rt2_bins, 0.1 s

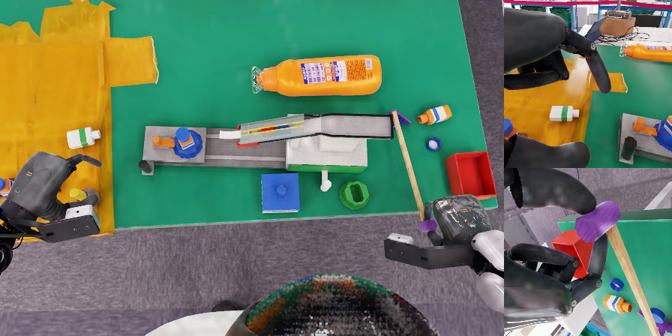R 249 -353 79, 3 0 -100, 99 11 3, 20, tips 27 128 106, 34 123 150, 23 95 76, -2 102 77, -25 106 74. L 326 301 182, 22 -57 -79, -93 12 -34, 51, tips 49 -116 124, 49 -143 150, 20 -97 66, 0 -104 68, -17 -108 66. Camera 145 9 985, 24 0 -97, -1 -100 0

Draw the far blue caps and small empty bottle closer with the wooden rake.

0 118 134 128 128 127 123 220 128 128 128 128 128 128 128 128 128 128 128 128 128 128 128 128 128 128 128 128 128 127 128 128 128 128 128 128 128 128 128 128 128 128 128 128 128
